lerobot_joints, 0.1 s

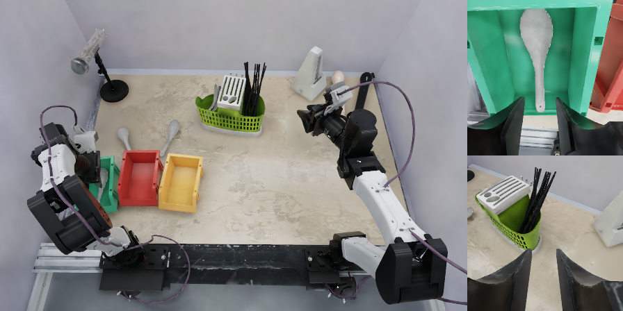R joints 5 62 42 15 -24 -2, 368 -193 279, 86 50 -10, 51 -86 -1, 30. L joints 35 84 56 -50 5 28, 213 456 90, 23 5 -97, 11 -99 -3, 34. Camera -152 11 975, 47 0 -88, 1 -100 0
{"right_j1.pos": 5.0, "right_j2.pos": 62.3, "right_j3.pos": 41.5, "right_j4.pos": 14.6, "right_j5.pos": -24.1, "right_j6.pos": -1.9, "right_grip.pos": 35, "left_j1.pos": 34.9, "left_j2.pos": 84.0, "left_j3.pos": 56.0, "left_j4.pos": -50.0, "left_j5.pos": 5.0, "left_j6.pos": 27.5, "left_grip.pos": 40}

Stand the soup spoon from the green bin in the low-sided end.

{"right_j1.pos": 5.0, "right_j2.pos": 62.3, "right_j3.pos": 41.5, "right_j4.pos": 14.6, "right_j5.pos": -24.1, "right_j6.pos": -1.9, "right_grip.pos": 36, "left_j1.pos": 35.3, "left_j2.pos": 86.7, "left_j3.pos": 52.0, "left_j4.pos": -43.9, "left_j5.pos": 3.6, "left_j6.pos": 26.6, "left_grip.pos": 39}
